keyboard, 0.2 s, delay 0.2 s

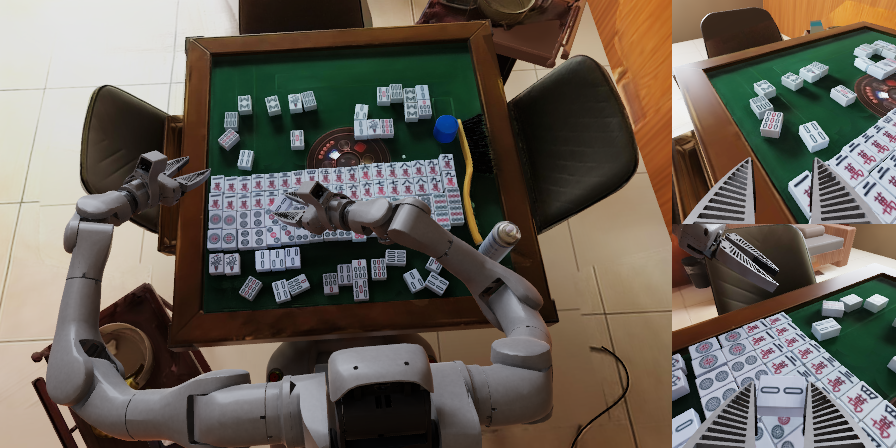R -143 1192 536, -69 62 38, 49 2 87, 50. L -373 1178 639, 39 62 68, 86 1 -50, 59. Camera 1284, -1 93 38, 100 1 0

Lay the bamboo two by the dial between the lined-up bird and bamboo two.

R> a28 f10 s41 q11 x14
